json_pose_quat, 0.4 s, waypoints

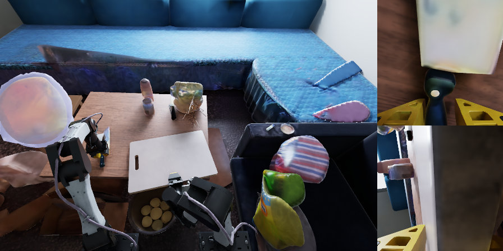R 273 -17 23, 91 17 -37, -36 -8 -93, 26. L 411 385 -2, -7 -3 -100, 27 -96 1, 23. Camera -47 -65 830, 63 -3 -78, -2 -100 2
{"right": {"position": [0.273, -0.017, 0.023], "rotation": [0.429, -0.639, 0.527, -0.361], "gripper": 0.026}, "left": {"position": [0.411, 0.385, -0.002], "rotation": [0.008, 0.990, 0.136, -0.034], "gripper": 0.023}}

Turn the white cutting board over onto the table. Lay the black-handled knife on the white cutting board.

{"right": {"position": [0.294, -0.012, 0.108], "rotation": [0.419, -0.650, 0.531, -0.347], "gripper": 0.000}, "left": {"position": [0.423, 0.388, 0.054], "rotation": [0.002, 0.991, 0.136, -0.008], "gripper": 0.000}}
